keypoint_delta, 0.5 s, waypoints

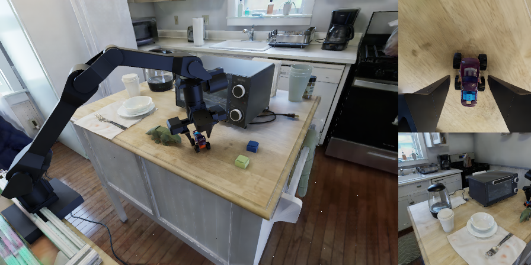R -19 373 538, 6 100 3, -93 7 -35, 58. Camera 413, -3 55 84, 100 5 0

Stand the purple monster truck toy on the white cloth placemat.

R500500500480501492520498508
